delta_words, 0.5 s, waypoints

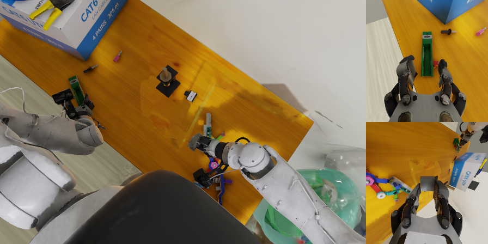R 45 873 143, -67 68 30, -57 -72 40, 32. L -431 981 344, -38 51 77, 90 1 44, 57. Camera 1039, 0 97 25, 100 0 0

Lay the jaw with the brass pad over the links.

R right 0 tipaway 0 close 12 L left 15 down 20 away 32 tipaway 1 tipleft 1 close 9
